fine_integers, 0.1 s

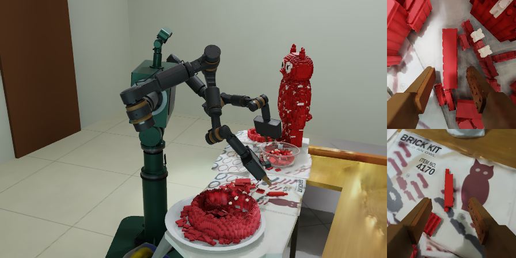R 537 -397 74, 64 6 -76, 11 -99 1, 36. L 609 138 23, 21 27 -94, 80 -60 0, 30. Base. Camera 340 -1841 816, -7 94 -34, 100 7 0
53695,-39719,7366,-29197,-1604,-10664,3556,60942,13815,2346,-26393,-13221,-4669,2977,0,0,0

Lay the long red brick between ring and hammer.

53695,-39720,7367,-29199,-1612,-10677,3532,60943,13788,1838,-26405,-13194,-4639,2947,-11,-1,1
